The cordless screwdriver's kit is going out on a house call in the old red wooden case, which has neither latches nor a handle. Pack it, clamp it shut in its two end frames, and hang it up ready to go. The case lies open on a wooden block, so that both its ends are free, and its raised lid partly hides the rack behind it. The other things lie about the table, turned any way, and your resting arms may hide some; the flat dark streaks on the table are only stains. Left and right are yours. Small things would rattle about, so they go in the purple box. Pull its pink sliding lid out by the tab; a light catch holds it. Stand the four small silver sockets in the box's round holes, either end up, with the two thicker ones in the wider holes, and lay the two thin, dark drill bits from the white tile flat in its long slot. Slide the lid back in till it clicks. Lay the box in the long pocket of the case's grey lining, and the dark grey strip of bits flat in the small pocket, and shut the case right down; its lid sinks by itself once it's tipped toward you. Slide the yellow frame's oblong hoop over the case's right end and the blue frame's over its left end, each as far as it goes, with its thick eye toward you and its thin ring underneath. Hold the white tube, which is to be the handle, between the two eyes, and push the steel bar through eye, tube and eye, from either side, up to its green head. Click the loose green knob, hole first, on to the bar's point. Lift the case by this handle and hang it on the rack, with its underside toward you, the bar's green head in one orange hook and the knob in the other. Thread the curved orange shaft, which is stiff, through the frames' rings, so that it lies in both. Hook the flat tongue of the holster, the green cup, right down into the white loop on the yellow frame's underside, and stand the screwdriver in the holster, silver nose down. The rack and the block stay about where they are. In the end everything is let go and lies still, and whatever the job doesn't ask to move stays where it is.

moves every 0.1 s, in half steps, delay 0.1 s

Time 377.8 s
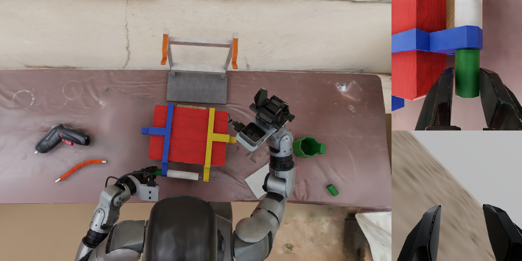C580 R534594281470405509570471434038e561660239 L468698247555574539489552415023e429665185

R502496496
R500496496
R500498496
R500498496
R500498496
R500498496
R500498496
R500498496
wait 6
R530494506499500512500
R559490515495500524500
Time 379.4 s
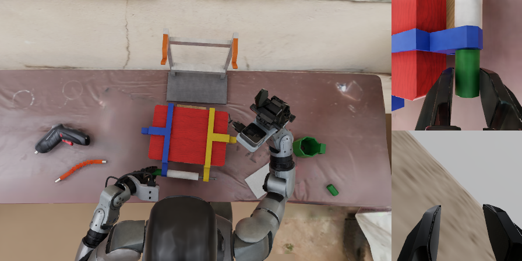C580 R534593280471405509570473434038e561660239 L468698247555574539489552415023e429665185

R571488518494502528500
R579490516494504530500
R583492515494504532500
R581496515494504532500
R583502513494506532505
